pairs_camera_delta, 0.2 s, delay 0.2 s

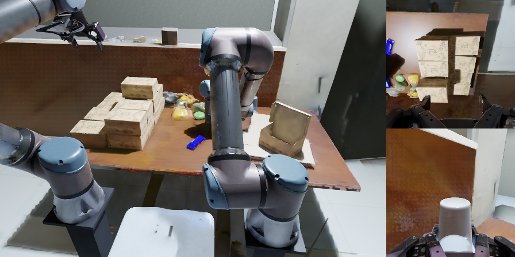R 285 -213 1276, 74 -11 66, 64 40 -65, 57. L -382 -295 897, 6 51 86, -99 -5 9, 87. Camera 643, 0 -85 -53

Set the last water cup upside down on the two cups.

R: position x=+1 y=+11 z=+8 rotation rx=-0.2 ry=+0.5 rz=-0.2 grip=+14 | L: grip=+1
